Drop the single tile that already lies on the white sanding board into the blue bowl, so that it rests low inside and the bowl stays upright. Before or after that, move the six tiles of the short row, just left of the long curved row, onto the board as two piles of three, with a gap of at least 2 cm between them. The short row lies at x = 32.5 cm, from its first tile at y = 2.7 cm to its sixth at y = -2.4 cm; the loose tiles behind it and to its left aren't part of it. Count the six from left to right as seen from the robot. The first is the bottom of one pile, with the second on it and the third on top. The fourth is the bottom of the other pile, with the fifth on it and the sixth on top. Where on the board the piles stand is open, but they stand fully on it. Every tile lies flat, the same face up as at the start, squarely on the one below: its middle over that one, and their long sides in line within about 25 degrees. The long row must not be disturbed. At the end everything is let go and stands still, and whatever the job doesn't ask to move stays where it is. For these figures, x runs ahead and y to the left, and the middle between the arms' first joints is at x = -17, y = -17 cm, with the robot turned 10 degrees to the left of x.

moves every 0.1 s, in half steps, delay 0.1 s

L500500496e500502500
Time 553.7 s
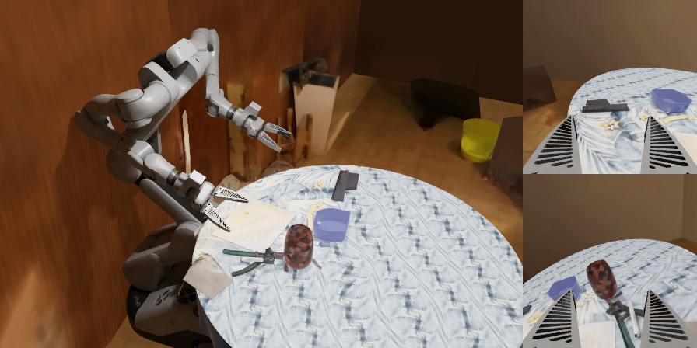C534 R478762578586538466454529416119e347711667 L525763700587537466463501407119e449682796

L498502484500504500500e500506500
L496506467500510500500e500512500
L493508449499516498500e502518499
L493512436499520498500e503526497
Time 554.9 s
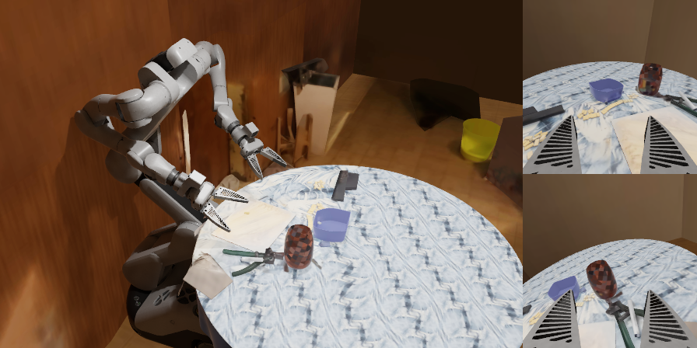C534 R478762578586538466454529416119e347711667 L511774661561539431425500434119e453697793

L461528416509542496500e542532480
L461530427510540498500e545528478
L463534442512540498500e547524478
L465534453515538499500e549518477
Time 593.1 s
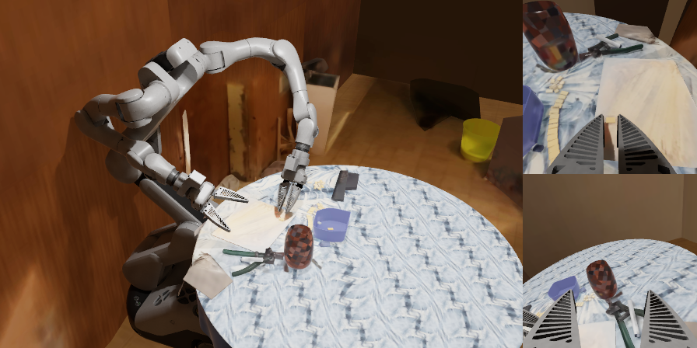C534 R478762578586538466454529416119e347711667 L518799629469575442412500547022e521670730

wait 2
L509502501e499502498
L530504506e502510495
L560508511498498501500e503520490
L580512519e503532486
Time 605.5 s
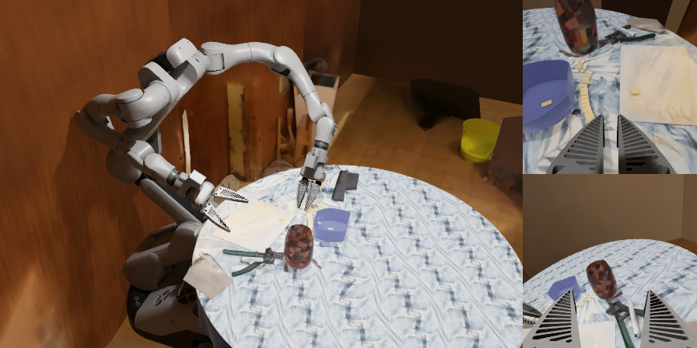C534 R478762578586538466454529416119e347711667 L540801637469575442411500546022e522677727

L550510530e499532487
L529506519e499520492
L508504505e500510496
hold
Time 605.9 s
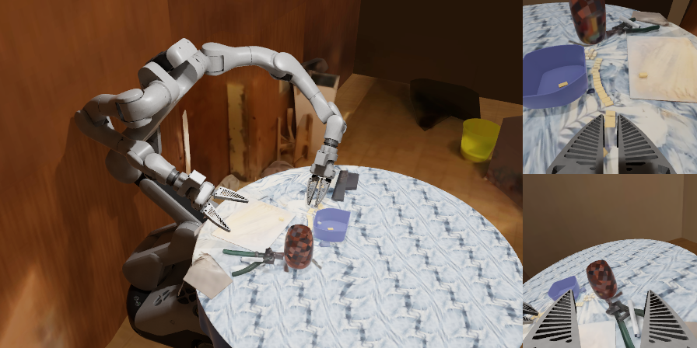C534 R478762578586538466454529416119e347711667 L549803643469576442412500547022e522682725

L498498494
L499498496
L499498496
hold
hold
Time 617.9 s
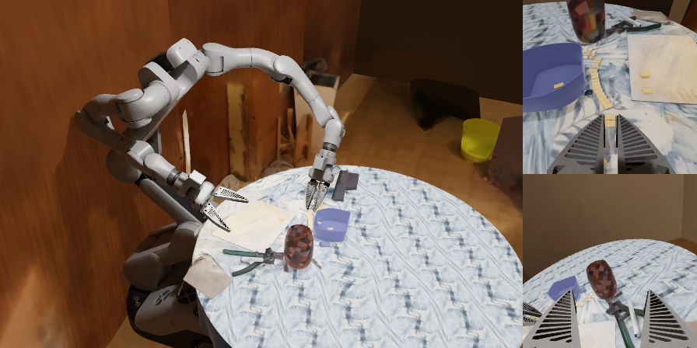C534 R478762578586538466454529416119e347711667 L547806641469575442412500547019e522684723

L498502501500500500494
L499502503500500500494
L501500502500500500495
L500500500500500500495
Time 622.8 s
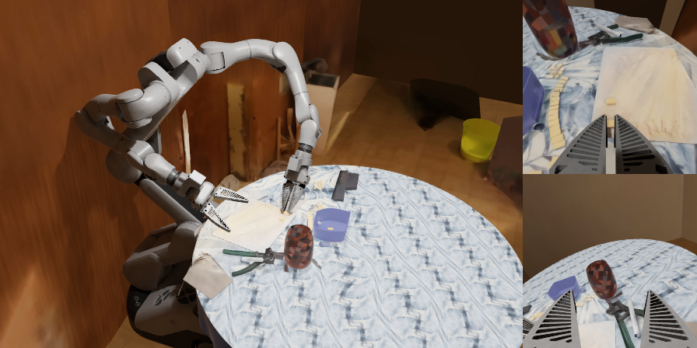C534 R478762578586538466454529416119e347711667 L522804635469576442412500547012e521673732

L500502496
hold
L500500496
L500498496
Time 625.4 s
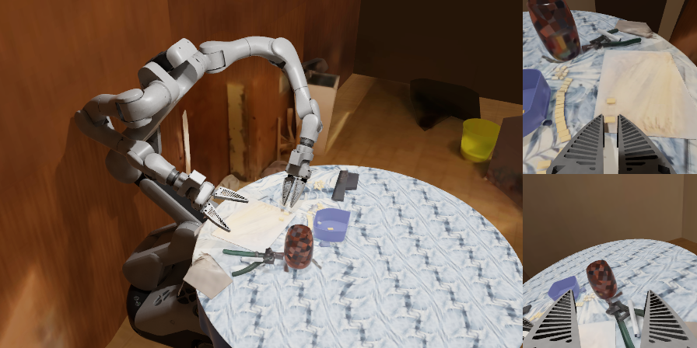C534 R478762578586538466454529416119e347711667 L524799638469576442412500547022e520670735

L551512498500502500500e506522472
L564514495e509534462
L569516495501502502500e509540456
L565514497e506544455
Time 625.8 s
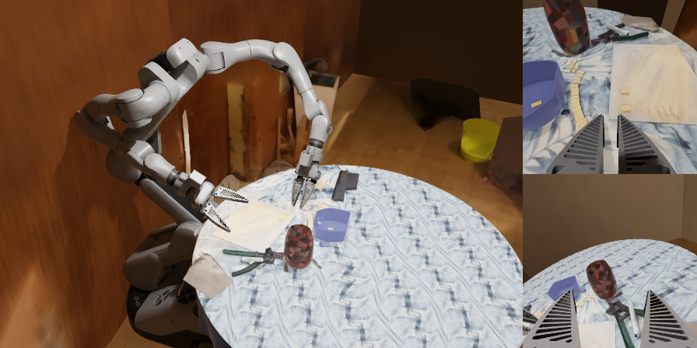C534 R478762578586538466454529416119e347711667 L535801639469576443412500548022e521674730

L556510496498502501500e503542458
L541508495e502538465
L523504493498502501500e500526477
L506502493e499514487
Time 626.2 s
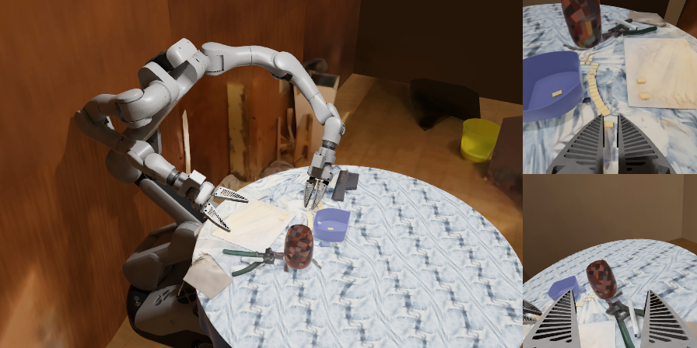C534 R478762578586538466454529416119e347711667 L546803639468576444413500549022e522681723

L500500494
L498498494
L498498494
L498496494
L498496494
L499498496
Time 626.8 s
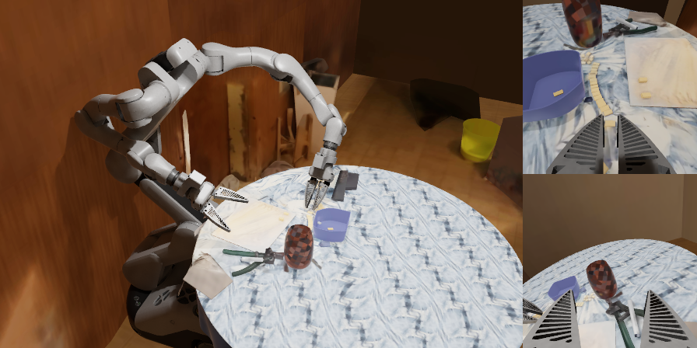C534 R478762578586538466454529416119e347711667 L546803639468576444413500550022e522682722

hold
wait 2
L499502498
L499506498
L499508498
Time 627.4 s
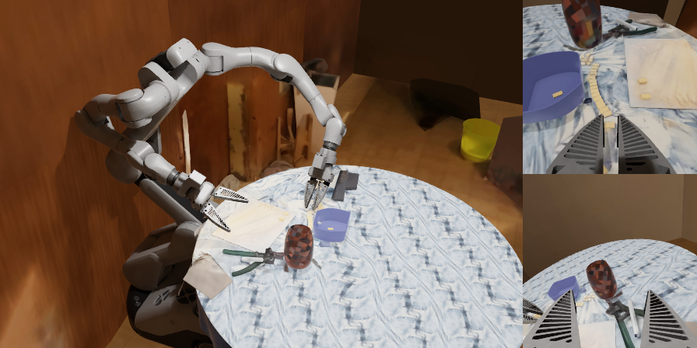C534 R478762578586538466454529416119e347711667 L546803638467576444413500550022e522682722

L499508496
L499508496
L499506498
L500506500
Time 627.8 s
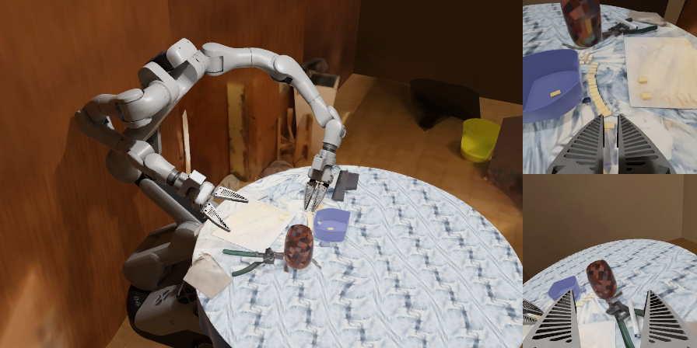C534 R478762578586538466454529416119e347711667 L545805638467576443413500550022e522683721

L502508499
L502506499
L502504499
L502504499
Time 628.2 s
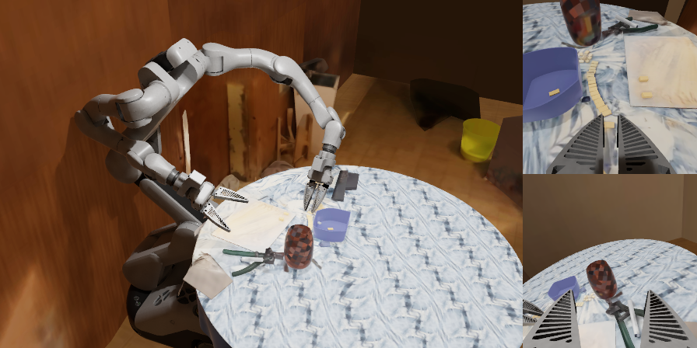C534 R478762578586538466454529416119e347711667 L545806638467576443413500550022e522684721

hold
hold
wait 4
L500500500500500500495
L500500500500500500495
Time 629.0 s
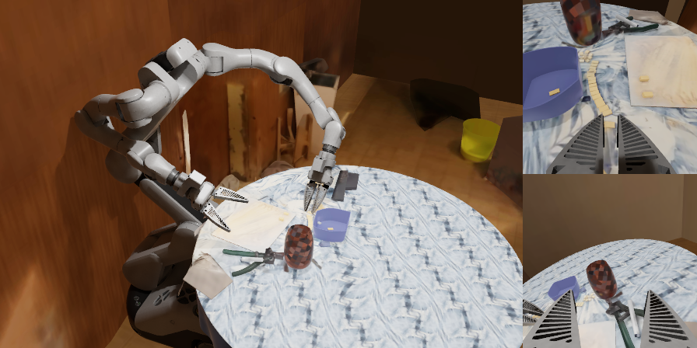C534 R478762578586538466454529416119e347711667 L545806638467576443413500550021e522685720

L500500500500500500494
L500500500500500500494
L500500500500500500495
L500500500500500500495
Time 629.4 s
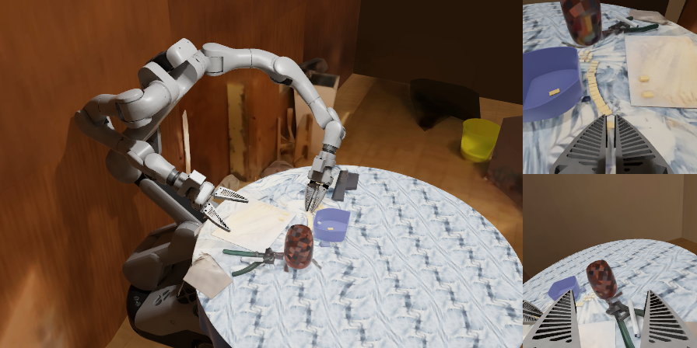C534 R478762578586538466454529416119e347711667 L545806638467576443413500550012e522685720

L500500500500500500495
L500500500500500500495
L502496506500500500507
L504494509
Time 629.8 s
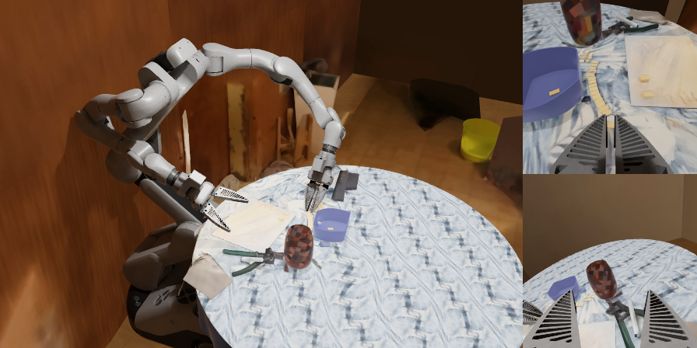C534 R478762578586538466454529416119e347711667 L546806638467576443413500550012e522685721

L507488512
L505486513
L500476506
L494468502
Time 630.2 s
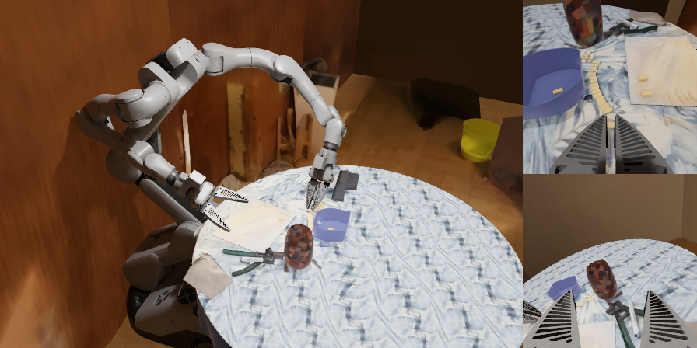C534 R478762578586538466454529416119e347711667 L546804639467575443413500550012e522683722

L498478501
L501492504
L500502506
L500502504
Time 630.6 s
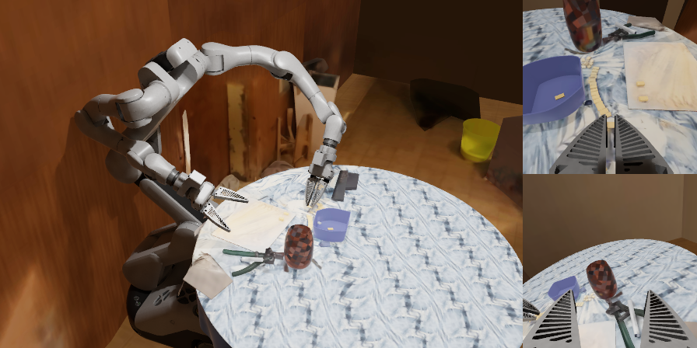C534 R478762578586538466454529416119e347711667 L546800639467575443413500550012e522680724

L501502504
L501502504
L501502504
L501502504
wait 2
L493502503e500496506
L473504508e500484522
L448504509500498500500e496472540
L429498510500496500500e494464552
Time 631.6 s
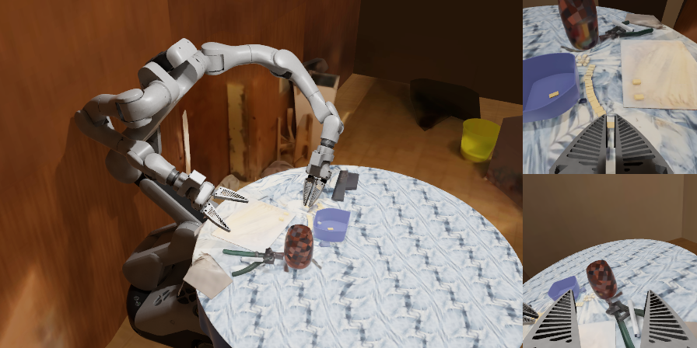C534 R478762578586538466454529416119e347711667 L544801640467576444413500550012e522679725

L419492507e491464555
L428486502498496501500e489470549
L451486500e491480533
L480490499e497490514
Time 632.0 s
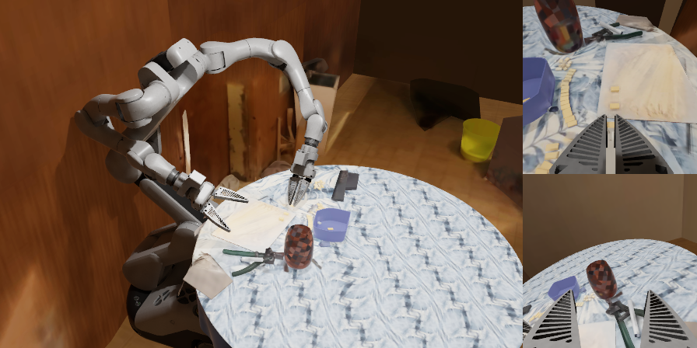C534 R478762578586538466454529416119e347711667 L528801642469576443412499547012e520673735

L497494497
hold
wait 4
L495502491
L492504486
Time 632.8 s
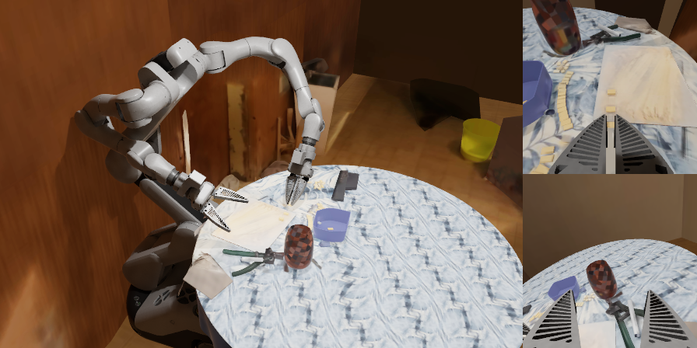C534 R478762578586538466454529416119e347711667 L526800642469576443412500547012e520671737

L489504483
L489502483
L489502483
L490502485
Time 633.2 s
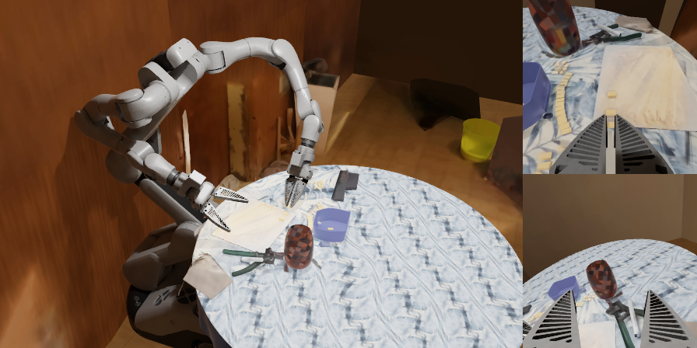C534 R478762578586538466454529416119e347711667 L525801640469576443412500547012e520672736

L491500486
L492500486
L492500486
L493502488
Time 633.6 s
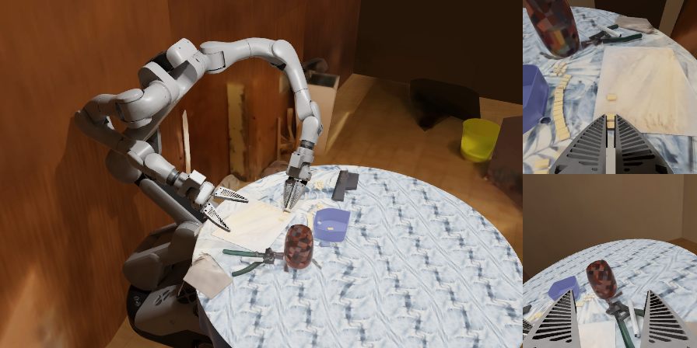C534 R478762578586538466454529416119e347711667 L524802638469576443412500547012e520672734

L493500488
L493500488
L493500488
L491502488
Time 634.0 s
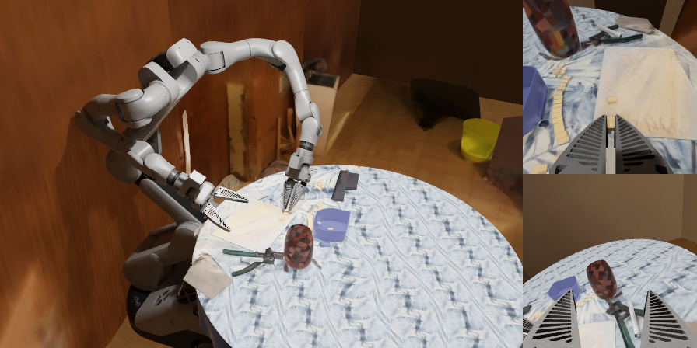C534 R478762578586538466454529416119e347711667 L523802637469576443412500547012e521672733

L491500488
L491502488
L494502490
L494504490
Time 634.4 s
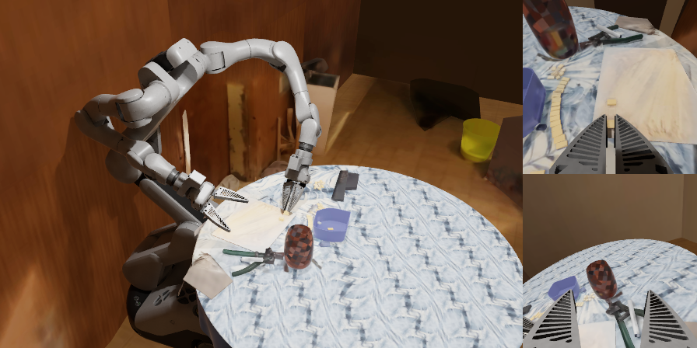C534 R478762578586538466454529416119e347711667 L522803635469576443412500547012e521673732

L497502493
L500502496
L500500496
L500500496
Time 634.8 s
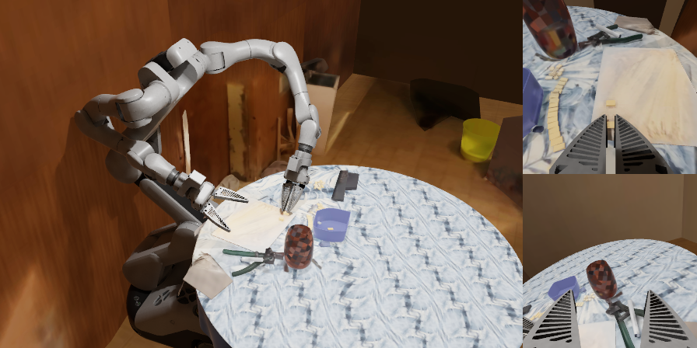C534 R478762578586538466454529416119e347711667 L522804635469576443412500547012e521673732

L500498496
L500498496
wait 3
L500500500500500500514
L500500500500500500511
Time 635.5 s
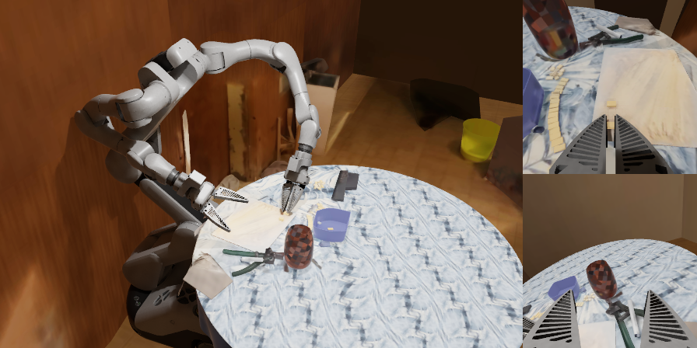C534 R478762578586538466454529416119e347711667 L522804634469576443412500547015e521673732

L501494502500500500506
L501488502
L509460518
L518438536
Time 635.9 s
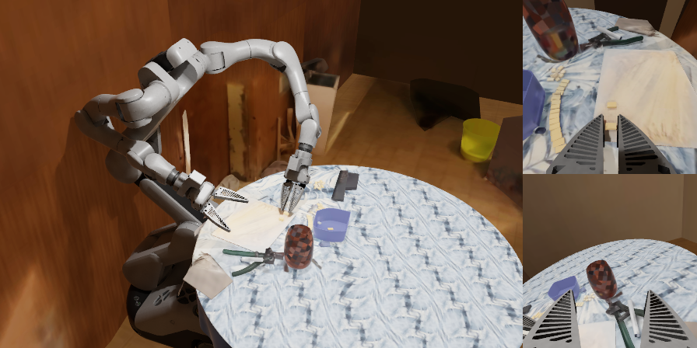C534 R478762578586538466454529416119e347711667 L522802634469576442412500547022e521673732

L537432557
L544434571
L530460544
L513484512
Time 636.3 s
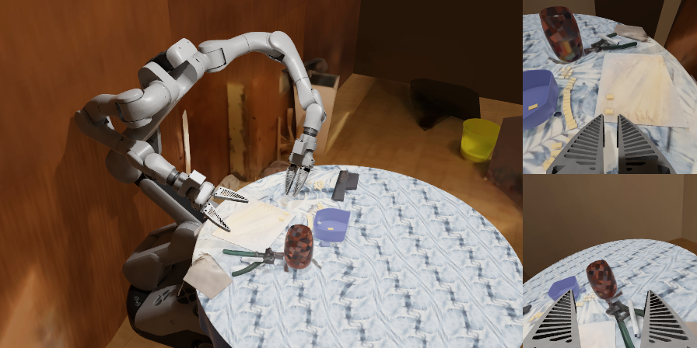C534 R478762578586538466454529416119e347711667 L527791645468576443412498547022e518665742

hold
L497502503
hold
hold
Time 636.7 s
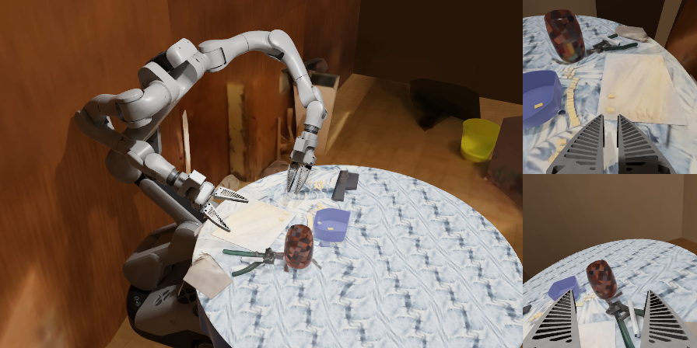C534 R478762578586538466454529416119e347711667 L528788646469576442412500547022e517664743

hold
hold
hold
hold
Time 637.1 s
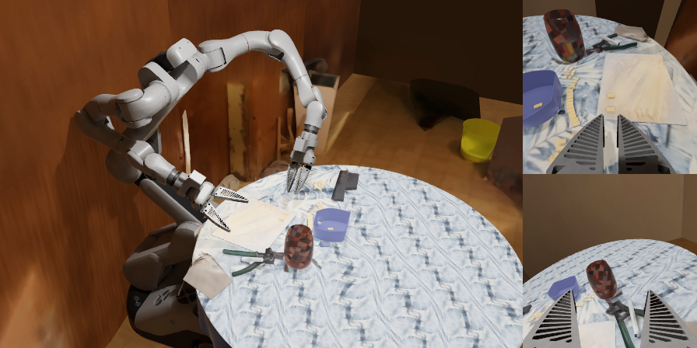C534 R478762578586538466454529416119e347711667 L528789646469576443412500547022e517664743

hold
hold
hold
hold
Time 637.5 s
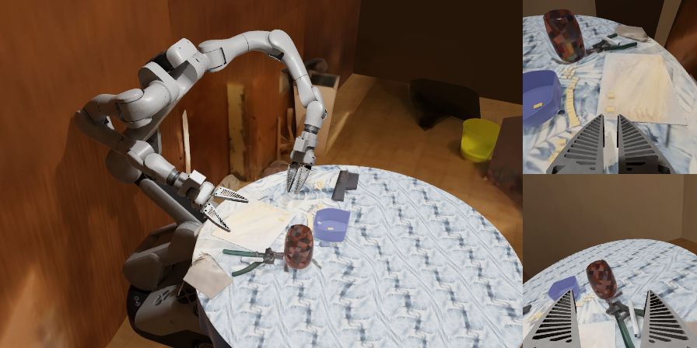C534 R478762578586538466454529416119e347711667 L528789646469576443412500547022e517664743

hold
hold
hold
hold
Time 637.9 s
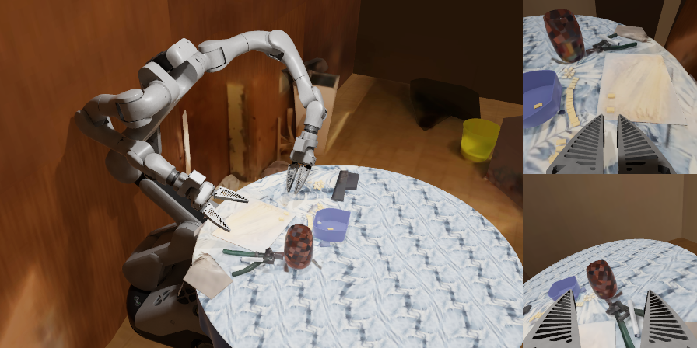C534 R478762578586538466454529416119e347711667 L528789646469576443412500547022e517664743

done
